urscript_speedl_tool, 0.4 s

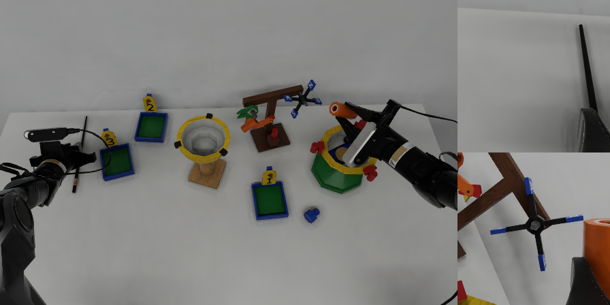R 246 574 443, -54 15 83, 42 -81 42, 27. L -395 743 463, -8 58 81, 100 1 9, 19. Camera 782, 0 86 52, 100 0 0

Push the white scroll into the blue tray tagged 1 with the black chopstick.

speedl(in_tool([0.000, 0.000, 0.000, 0.00, 0.00, 0.00]), a=5) # right
rq_move(255) # right
speedl(in_tool([-0.038, 0.003, 0.048, 0.00, 0.00, 0.00]), a=5) # left
rq_move(208) # left
